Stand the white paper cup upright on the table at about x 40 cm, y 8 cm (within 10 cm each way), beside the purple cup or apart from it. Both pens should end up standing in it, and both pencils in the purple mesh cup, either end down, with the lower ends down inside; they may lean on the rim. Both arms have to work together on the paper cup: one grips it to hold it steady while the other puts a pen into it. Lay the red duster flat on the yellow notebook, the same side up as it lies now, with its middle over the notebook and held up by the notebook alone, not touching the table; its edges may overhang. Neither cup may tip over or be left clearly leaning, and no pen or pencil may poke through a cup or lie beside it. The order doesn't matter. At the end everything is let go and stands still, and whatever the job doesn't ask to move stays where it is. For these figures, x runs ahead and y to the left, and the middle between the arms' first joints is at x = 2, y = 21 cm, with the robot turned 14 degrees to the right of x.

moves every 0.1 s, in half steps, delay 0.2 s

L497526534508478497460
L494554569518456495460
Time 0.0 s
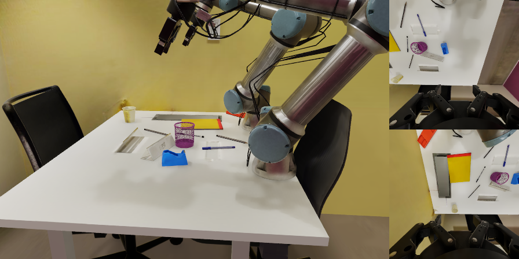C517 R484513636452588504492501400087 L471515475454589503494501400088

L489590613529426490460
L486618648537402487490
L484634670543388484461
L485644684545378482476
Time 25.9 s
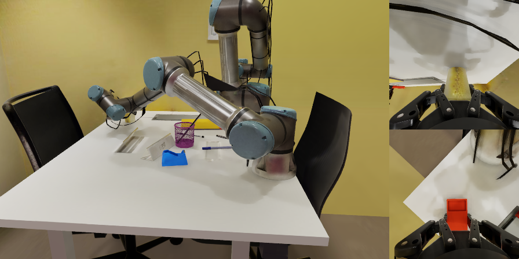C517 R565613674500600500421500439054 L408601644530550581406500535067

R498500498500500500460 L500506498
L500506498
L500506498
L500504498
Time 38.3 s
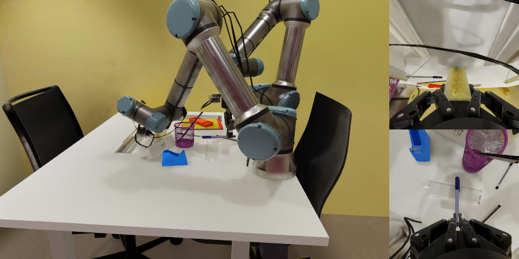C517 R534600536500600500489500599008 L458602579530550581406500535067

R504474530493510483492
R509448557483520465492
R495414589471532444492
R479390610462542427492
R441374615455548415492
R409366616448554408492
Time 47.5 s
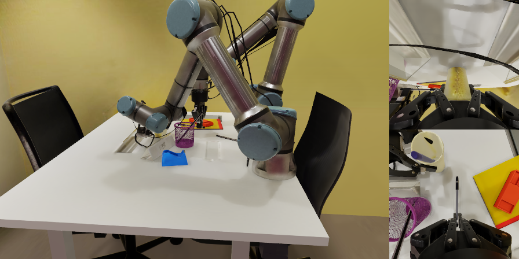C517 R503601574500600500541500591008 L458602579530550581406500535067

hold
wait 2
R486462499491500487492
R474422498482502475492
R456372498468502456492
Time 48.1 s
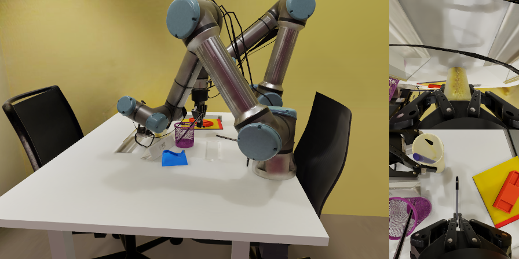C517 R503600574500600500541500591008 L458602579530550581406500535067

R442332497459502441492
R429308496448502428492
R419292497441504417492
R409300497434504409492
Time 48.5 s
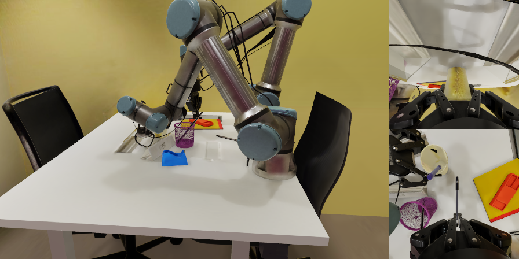C517 R498588574516598489542503591008 L458602579530550581406500535067

R401312496430506403492
R397348496427506400492
R393380497427506400492
R396432499430506403492
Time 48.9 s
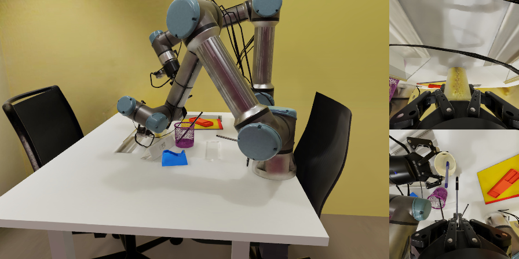C517 R488564573549580466545510589008 L458602579530550581406500535067

R398472498434504407492
R410522499448504428492
R420558501461504447492
R438588499477502468492
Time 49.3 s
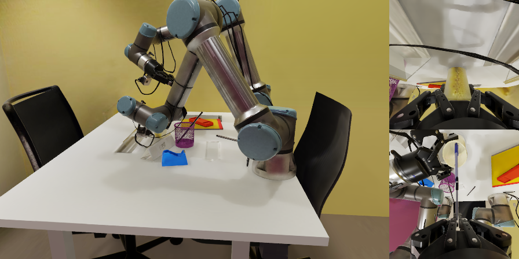C517 R476554573574541446552516584008 L458602579530550581406500535067

R454606500486502481492
R464612499493500491492
R470614498
R474606498
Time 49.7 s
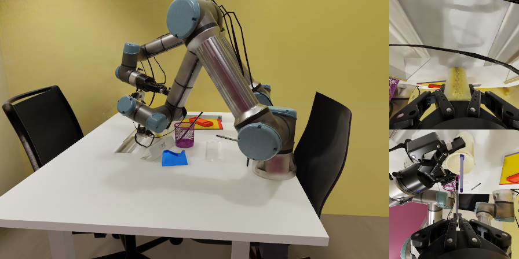C517 R468562573578521442556517581008 L458602579530550581406500535067

R476598498
R482574498
R488552499
R492532499500500500526
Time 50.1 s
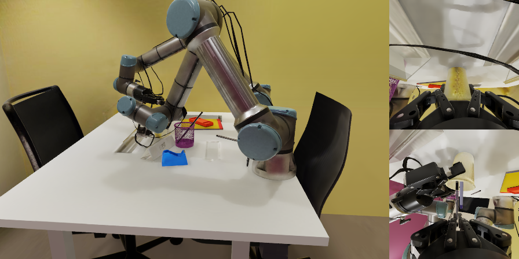C517 R465574573579520442556517581008 L458602579530550581406500535067

R496518498500500500526
R498512500500500500526
R500508500500500500526
R500506500500500500517
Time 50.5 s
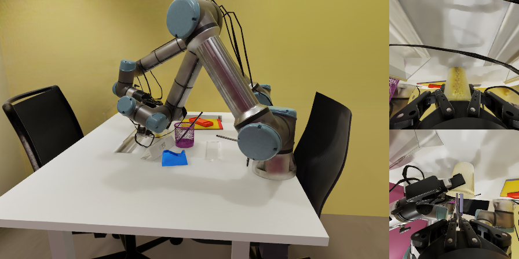C517 R464579572579520442556517581012 L458602579530550581406500535067

R500504500
hold
hold
hold
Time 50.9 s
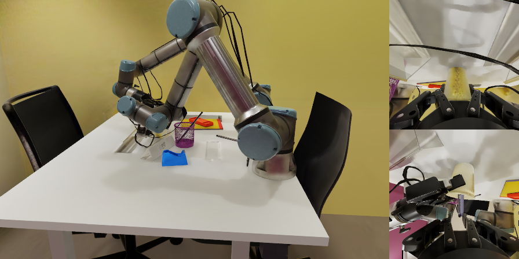C517 R464579572579520442556517581034 L458602579530550581406500535067

hold
R487478513 L500500498500500500520
R474454526502502502500 L500498498500500500520
R496440524513504513500 L487474461500500500520
R520434518522504526500 L474448426500500500520
R578446498538508543500 L456406385500500500516
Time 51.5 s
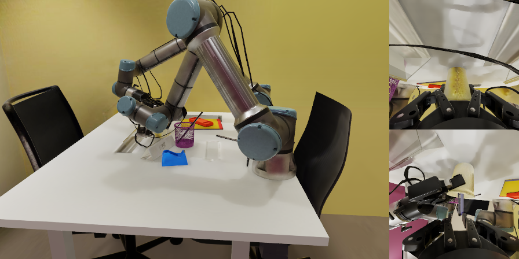C517 R463578573579520442556517581033 L458602578530550581406500535069

R629462477549510556500 L446370356
R670488464560512569500 L444350356
R697508454567512577500 L449340364
R709530451571514580500 L464374401
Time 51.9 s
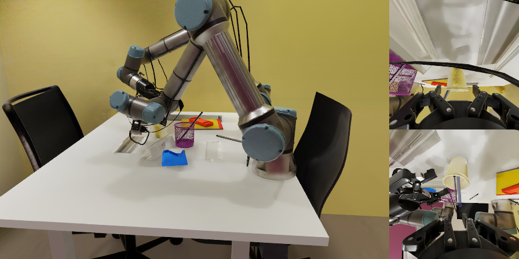C517 R469571574573539444556514582033 L454593567531551580406501535087

R713546450571514582500 L479412438
R709560453571514580500 L489446465
R705570455571514580500 L495470484
R701578457569514579500 L495482492
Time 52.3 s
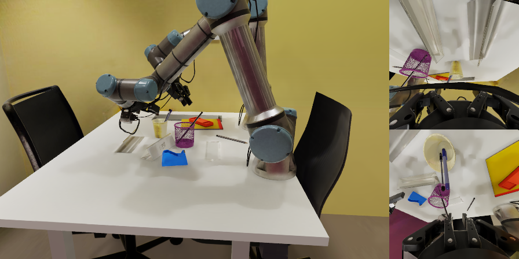C517 R494573568552574457556508582033 L449579554531551580406501535087

R697582460567514579500 L496488498
R686584463562514575500 L496492500
R678582465558512573500 L498494500
R656576469552512566500 L498494500
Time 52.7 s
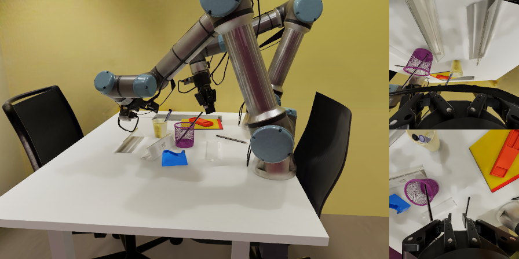C517 R519582562523596482558502581033 L449576552531551580406501535087

R638568472545510560500 L498494500
R614556476536508551500 L498494500
R599548480532506544500 L498494500
R569532486521504530500 L498494500
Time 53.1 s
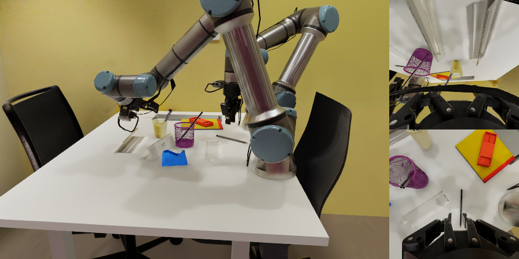C517 R539592558496600505562499579033 L449576552531551580406501535087

R544520492514502519500 L498494500
R524510496507502511500 L498496500
R510504499502502506500
R504502500
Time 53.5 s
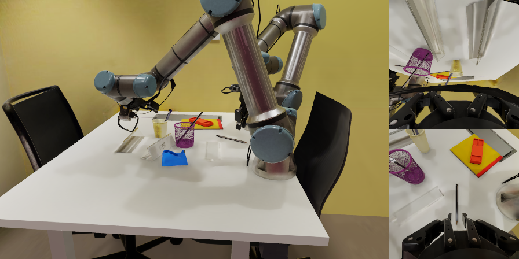C517 R548597556482597516563499577033 L449576552531550581406500535087

hold
R502536498
R502572496
R502592496
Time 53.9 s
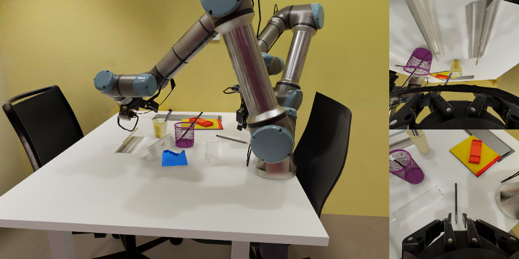C517 R549597555480597516564500577033 L449576552530550581406500535087

R502602496
R502578500
R502554500
R500530502
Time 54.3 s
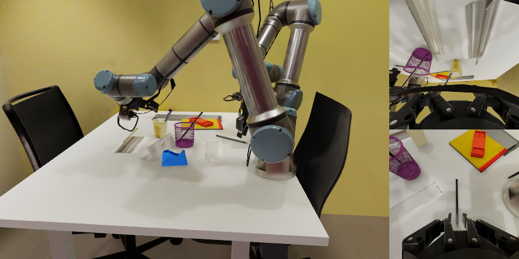C517 R549607555480597516564500577033 L448576552530550581406500535087

R500514502
R500506500500498500466
R498502500500498500466
R498500500500498500466
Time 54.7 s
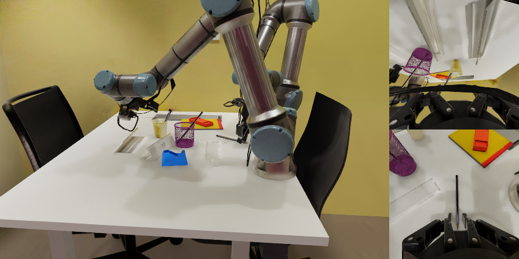C517 R549612555480597516564500577033 L448576552530550581406500535087

hold
R500500500500500500479
R500500500500500500493
R500500500500500500493
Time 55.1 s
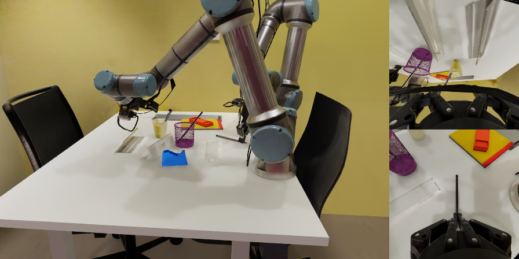C517 R549612555480597516563500577007 L448576552530550581406500535087

R500500500500500502493
hold
hold
hold
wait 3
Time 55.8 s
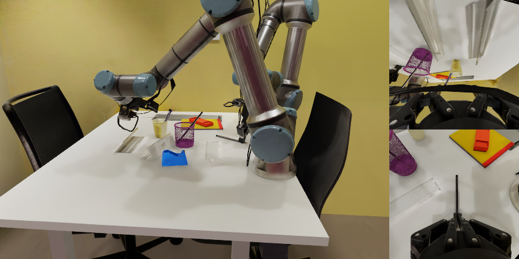C517 R549612555480597516563500577007 L449576552530550581406500535087

R500492502
R500486502
R500452502
R498422500
R498416498
R498422498
R498444500
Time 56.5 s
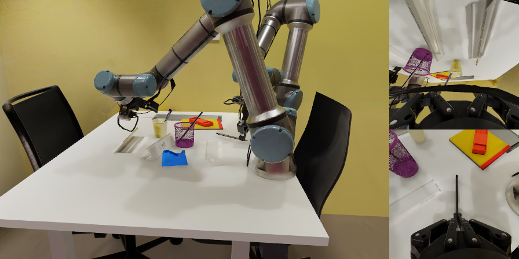C517 R550608555480597517563500577007 L449576552530550581406500535087

R498464500
R498478500
R498488500
R498492500
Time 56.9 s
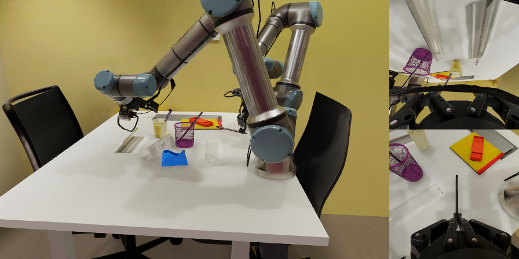C517 R549601555480597517563500577007 L449576552530550581406500535087

R498496500
hold
hold
hold
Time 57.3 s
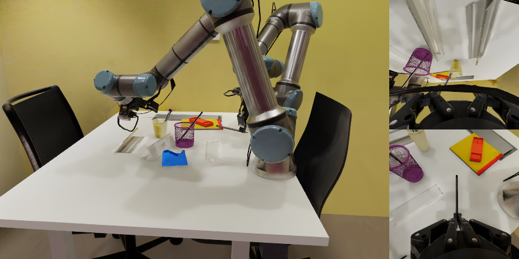C517 R549600555480597517563500577007 L449576552531550581406500535087

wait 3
R481456494493496487493
R463414489486494475493
R438360481476488458493
R418318477467486445493
R400296474460482433493
R389284471456480425493
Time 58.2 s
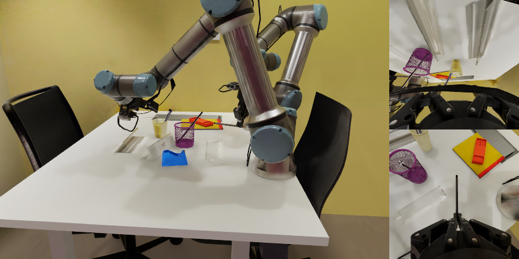C517 R545591554488599512561498579007 L449576552531550581406500535087

R377290468449478418493
R367298467445478412493
R350326462440476403493
R338350459435476397493
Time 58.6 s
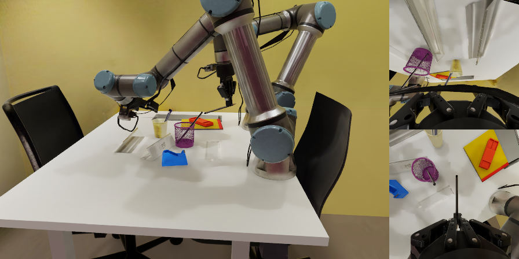C517 R533567550519598496553493584007 L449576552531550581406500535087

R336406461437476399493
R339456465440478403493
R364520477456484429493
R389570489470490452493
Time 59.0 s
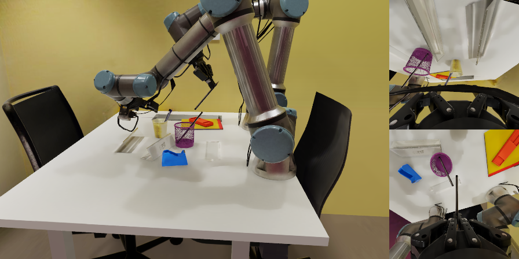C517 R515548546558579478541495591007 L449576552531550581406500535087

R422602500484496473493
R447618508493498487493
R457622514498500494493
R463622515
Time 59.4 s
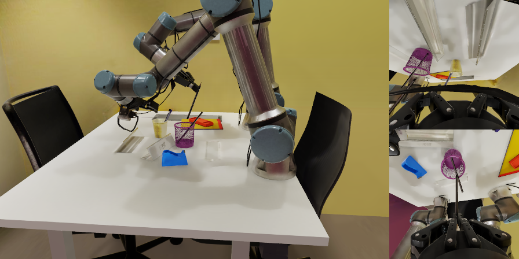C517 R500554544576559472535500594007 L449576552531550581406500535087

R467614515
R469606513
R477578510
R485554507
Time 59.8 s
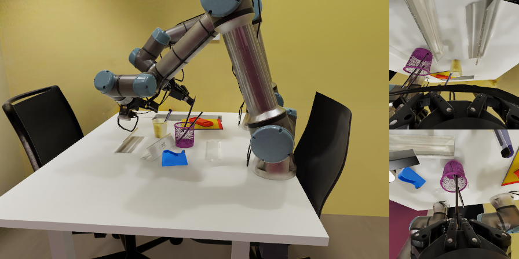C517 R495567545577558471535500594007 L449576552531550581406500535087

R492532505
R498518502
R500510500
R502508500
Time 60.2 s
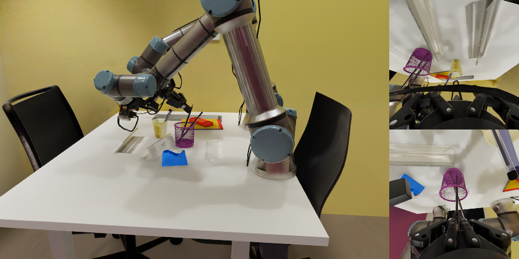C517 R493575546576558471535500594007 L449576552531550581406500535087

R502506500
R502504500
R502504500
hold
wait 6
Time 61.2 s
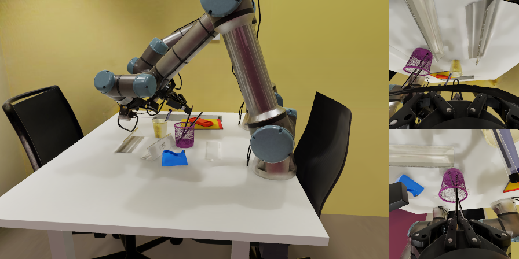C517 R493576547577557471535500594007 L449576552531550581406500535087

R498498500500500500527
R498496500500500500527
R478464506500500500527
R461430513500500500527
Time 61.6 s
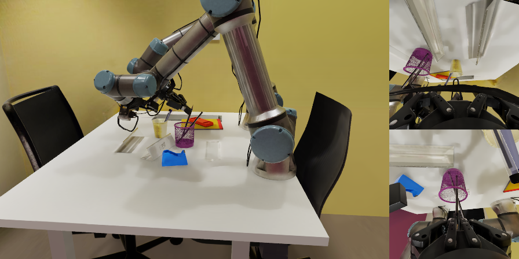C517 R493576547577557471535500594007 L449576552531550581406500535087

R461422515500500500518
R467426515
R479446512
R489466507
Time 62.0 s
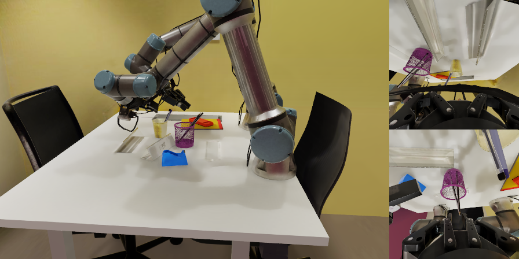C517 R490570548577557471535500594034 L449576552531550581406500535087

R494480504
R496488502
R498492500
R498494500
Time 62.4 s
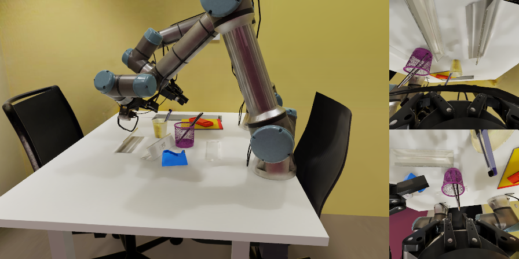C517 R488566549577557471535499594034 L449576552531550581406500535087

R498494500
R498496500
R500496500
hold
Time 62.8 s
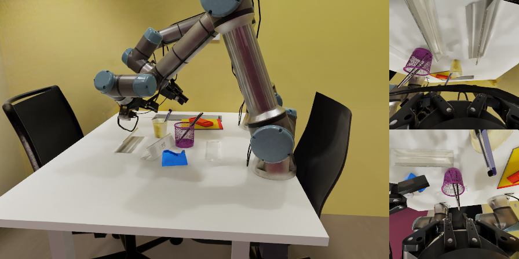C517 R488565549577557471535499594034 L449576552531550581406500535087

hold
hold
hold
hold
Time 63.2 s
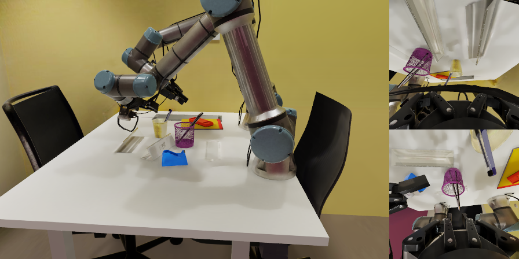C517 R488565549577557471535500594034 L449576552531550581406500535087

hold
hold
hold
hold
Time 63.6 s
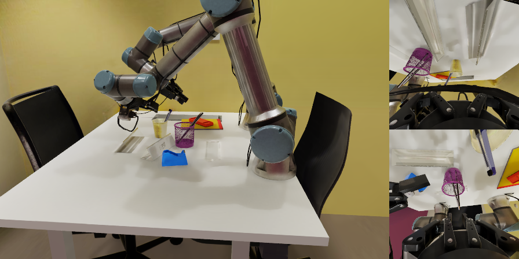C517 R488565549577557471535500594034 L449576552531550581406500535087

hold
hold
hold
hold
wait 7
done
